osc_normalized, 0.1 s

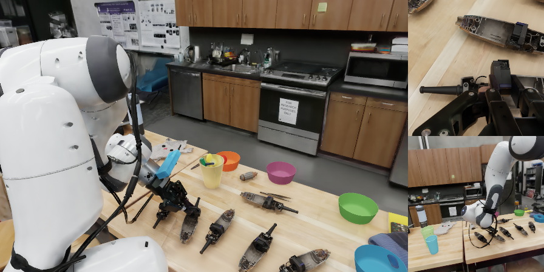R 451 134 64, 24 -67 -70, -94 -33 -1, 21. Camera -125 -305 676, 76 48 -43, 52 -85 -4

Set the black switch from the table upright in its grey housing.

[0.002, 0.002, 0.002, 0.000, 0.000, 0.000, 0.99]
